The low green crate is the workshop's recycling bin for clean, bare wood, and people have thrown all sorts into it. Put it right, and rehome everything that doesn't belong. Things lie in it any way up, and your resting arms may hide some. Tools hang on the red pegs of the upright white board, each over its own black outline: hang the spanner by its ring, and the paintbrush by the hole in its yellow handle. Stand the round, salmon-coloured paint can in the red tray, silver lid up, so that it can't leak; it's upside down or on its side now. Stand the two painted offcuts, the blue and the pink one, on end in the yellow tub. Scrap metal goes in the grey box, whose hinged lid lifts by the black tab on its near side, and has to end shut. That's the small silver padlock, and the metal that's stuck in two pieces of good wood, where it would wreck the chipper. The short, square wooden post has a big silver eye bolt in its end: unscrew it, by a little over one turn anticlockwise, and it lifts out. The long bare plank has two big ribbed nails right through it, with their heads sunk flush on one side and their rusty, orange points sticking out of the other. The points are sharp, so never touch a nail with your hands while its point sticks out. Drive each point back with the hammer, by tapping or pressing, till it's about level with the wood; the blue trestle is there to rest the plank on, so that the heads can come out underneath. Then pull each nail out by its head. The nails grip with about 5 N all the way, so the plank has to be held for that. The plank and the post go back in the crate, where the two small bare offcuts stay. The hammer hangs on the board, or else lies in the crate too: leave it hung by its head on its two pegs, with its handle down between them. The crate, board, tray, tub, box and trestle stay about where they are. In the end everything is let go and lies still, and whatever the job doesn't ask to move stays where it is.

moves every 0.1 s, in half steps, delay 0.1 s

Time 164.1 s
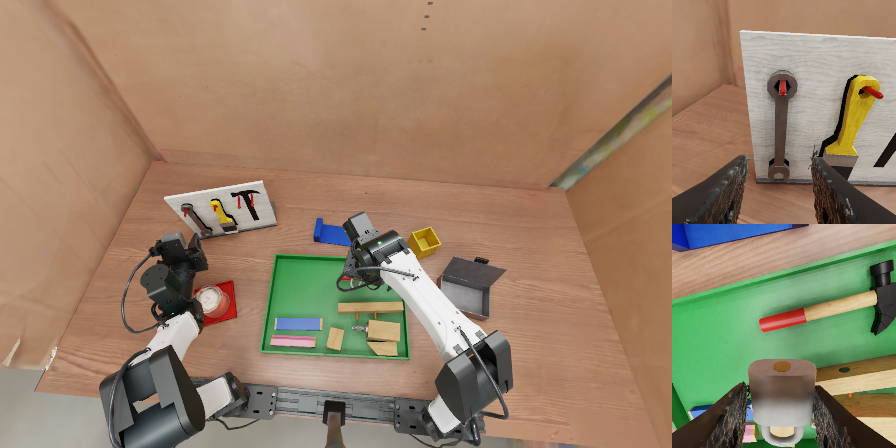C561 R513687311486598516595517476038 L398676334478520595597498523043

R580506499506496501490
R562506499
R560508497506496499490
R566514495508496499490
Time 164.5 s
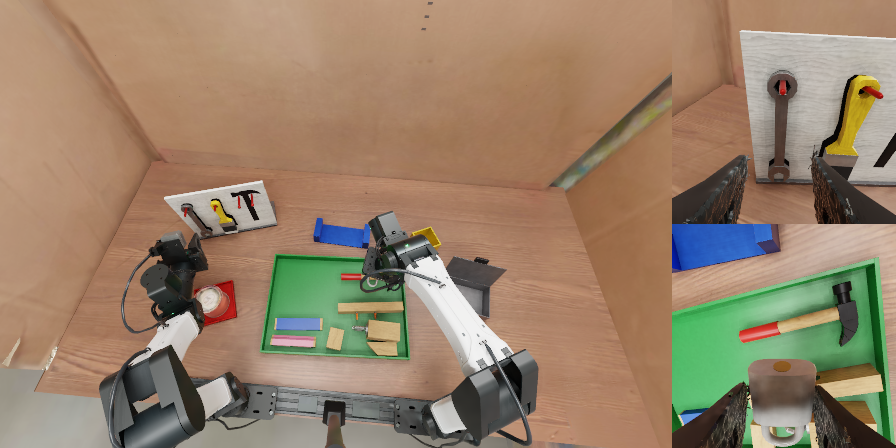C561 R525685312485596522595520476038 L398676334478520595597498523043

R581514491510496499490
R562512493506496499490
R557514492506494497490
R563520489508494497490
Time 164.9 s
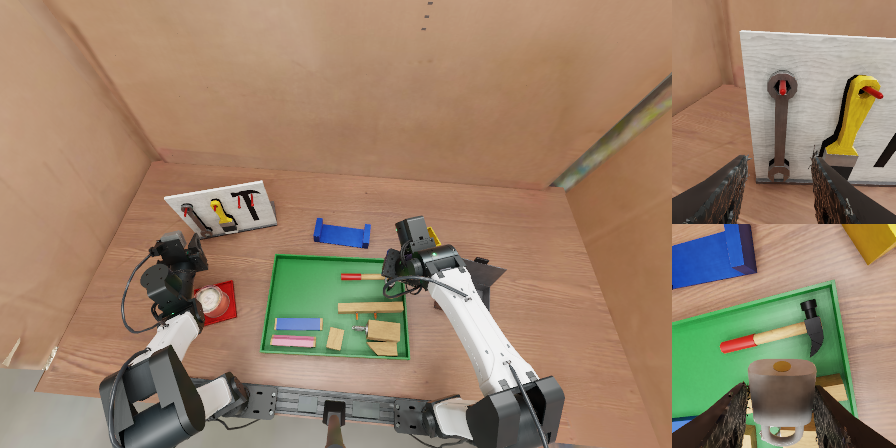C561 R536683312485594529595522476038 L398676334478520595597498523043

R581522485510496497490
R559520487506496497490
R555522488508494495490
R561528487509496495490
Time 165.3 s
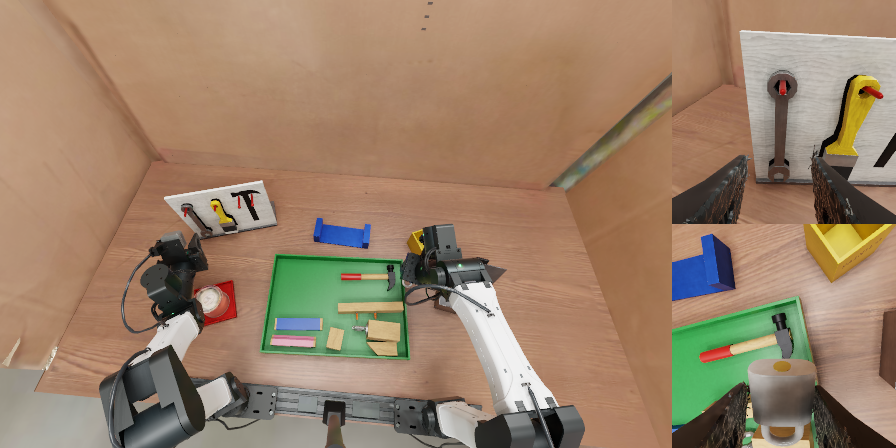C561 R548682312487592537595523477038 L398676334478520595597498523043

R578530481511498493490
R557528486505496493490
R553530486505494491490
R561536489509494491490
